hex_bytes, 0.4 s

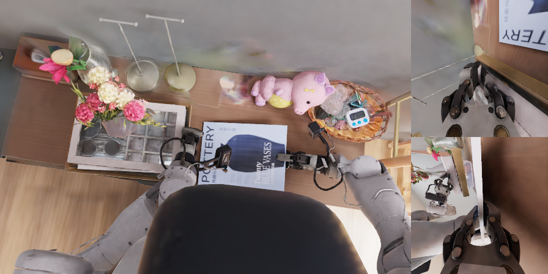R 235 1007 115, -94 29 20, 28 96 -6, 9. L -37 924 182, 16 59 79, -11 81 -58, 0. Camera 1061, 0 98 18, 100 0 0

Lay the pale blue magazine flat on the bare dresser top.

806802807800800800FFF800800800800800800FFF
